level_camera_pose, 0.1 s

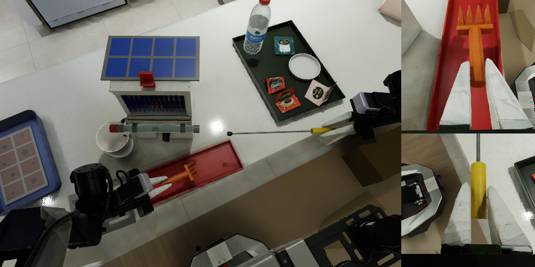R 327 600 255, -78 62 -3, -3 2 100, 16. L -94 643 125, 80 43 42, 44 6 -90, 15. Camera 717, 0 93 38, 100 0 0
R582650314422562497497502600016 L477661281580543542544506410015

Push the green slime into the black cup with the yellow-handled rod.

R583649313421562498499502600000 L477663279580544540544501410000
